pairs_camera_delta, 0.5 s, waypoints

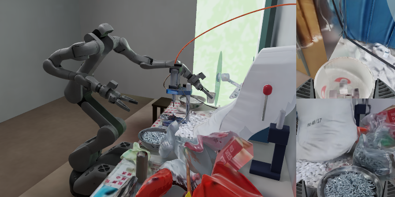R -100 50 1727, 87 46 -17, -35 33 -88, 119. L 531 -26 2274, 75 65 16, -9 33 -94, 93. Camera 877, 0 -94 -34

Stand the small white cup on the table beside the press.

L: position x=-114 y=-14 z=-54 rotation rx=+0.6 ry=+6.2 rz=+2.5 grip=-1
